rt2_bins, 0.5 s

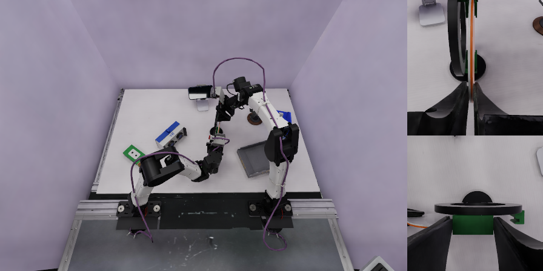R 418 -75 179, 13 72 -68, 98 -18 -1, 46. L 320 -65 102, 98 -18 -5, -18 -98 0, 4. Camera -173 11 951, 52 -1 -85, -1 -100 0

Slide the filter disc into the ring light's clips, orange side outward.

0 128 128 128 128 128 128 171 149 124 128 128 128 128 255
